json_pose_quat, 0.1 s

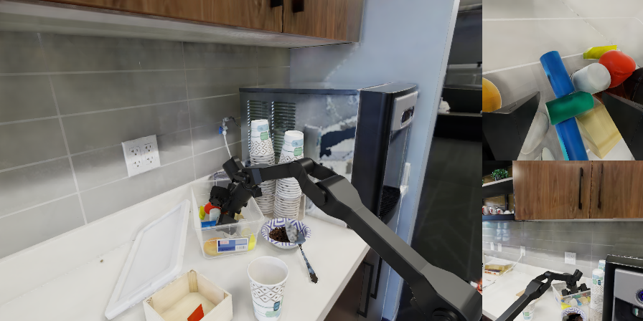R 642 -96 35, 61 9 -79, 51 -81 30, 81. Camera 43 453 513, 64 -70 -32, -75 -66 -4
{"arm": {"position": [0.642, -0.096, 0.035], "rotation": [0.060, 0.895, 0.304, 0.322], "gripper": 0.081}}

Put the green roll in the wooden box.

{"arm": {"position": [0.642, -0.098, 0.030], "rotation": [0.060, 0.894, 0.306, 0.323], "gripper": 0.080}}
